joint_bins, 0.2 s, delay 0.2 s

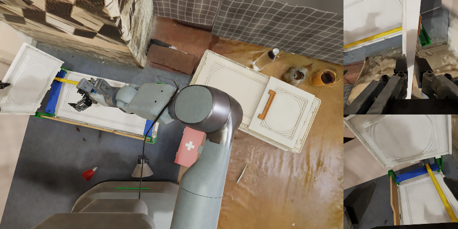R joints 26 78 -105 85 109 19 -13, 462 221 356, 16 90 -42, 91 -30 -29, 101. L joints -90 -31 148 -96 90 -37 -21, 484 438 437, 30 -12 -95, 48 87 5, 11. Camera 303 -199 1137, 9 2 -100, 0 -100 -2

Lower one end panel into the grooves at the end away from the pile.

120 141 130 117 120 135 139 254 136 120 131 141 112 126 128 0
